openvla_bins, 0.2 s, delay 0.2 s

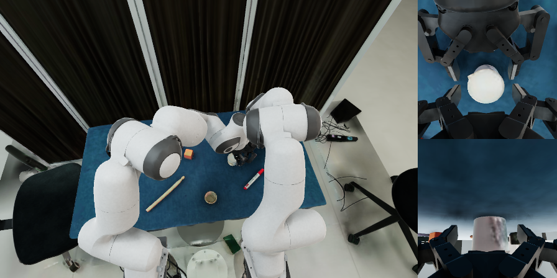R 130 99 1232, -69 69 22, 57 70 -42, 85. L 120 91 1193, -1 51 86, 56 72 -41, 74. Camera 1137, 0 -50 -86

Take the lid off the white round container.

128 128 128 128 128 128 255 128 128 128 128 128 128 221
